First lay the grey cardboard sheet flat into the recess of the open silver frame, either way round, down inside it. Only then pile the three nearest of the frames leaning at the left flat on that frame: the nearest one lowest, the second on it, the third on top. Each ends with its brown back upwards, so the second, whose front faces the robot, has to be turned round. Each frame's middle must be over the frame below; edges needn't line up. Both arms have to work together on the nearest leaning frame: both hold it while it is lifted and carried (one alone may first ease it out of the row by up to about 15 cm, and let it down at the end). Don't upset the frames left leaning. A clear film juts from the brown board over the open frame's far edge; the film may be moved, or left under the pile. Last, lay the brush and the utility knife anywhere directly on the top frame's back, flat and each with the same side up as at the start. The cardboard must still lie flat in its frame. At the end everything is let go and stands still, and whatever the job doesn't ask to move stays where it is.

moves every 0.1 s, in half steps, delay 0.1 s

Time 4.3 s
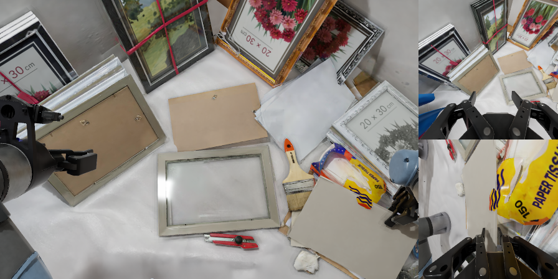C568 R617728277473586456543552574027 L428641297506587548599501486088

R500500498500500500480
R500500498500500500480
R500500498500500500480
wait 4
R497490494
R494478491
R489452480
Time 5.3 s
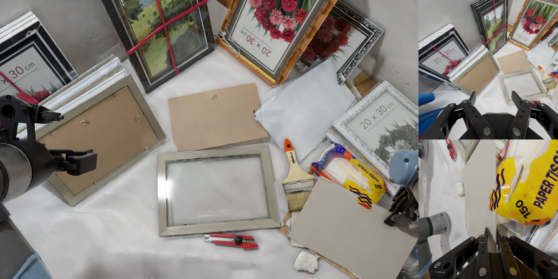C568 R617727277473586456543552574020 L428641297506587548599501486088

R483428468498500502490
R472406452493502505490
R464392439489502508482
R442372442489506506485
